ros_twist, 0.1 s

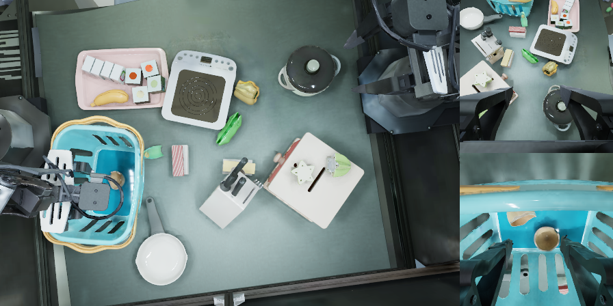R 135 -272 89, 3 17 -99, -98 21 1, 55. L 5 249 298, 1 -66 -75, -100 -1 -1, 62. Camera 143 36 774, -6 1 -100, 13 99 0

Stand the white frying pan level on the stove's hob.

right_twist: {linear: {x: 0.046, y: 0.053, z: 0.222}, angular: {x: -0.17, y: 0.07, z: 0.68}}
right_gripper: {position: 0.032}
left_twist: {linear: {x: -0.003, y: 0.001, z: -0.006}, angular: {x: 0.01, y: 0.05, z: -0.03}}
left_gripper: {position: 0.063}
